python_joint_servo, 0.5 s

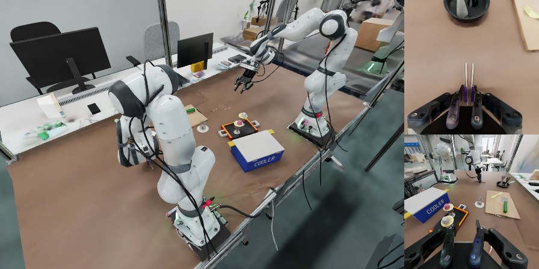R joints -27 0 42 -140 68 120 -132, 414 -224 217, -14 81 -57, 99 16 0, 45. L joints 13 15 -4 -160 25 191 -9, 429 524 25, 28 -5 -96, -15 -99 0, 27. Camera -352 753 964, 55 -46 -70, -64 -77 0
right.servo_j([-0.466, -0.007, 0.725, -2.437, 1.191, 2.101, -2.307])
right.gripper.move(0.045)
left.servo_j([0.219, 0.258, -0.077, -2.794, 0.433, 3.338, -0.158])
left.gripper.move(0.027)

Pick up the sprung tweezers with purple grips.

left.servo_j([0.673, 0.327, -0.444, -2.675, 0.645, 3.227, 0.002])
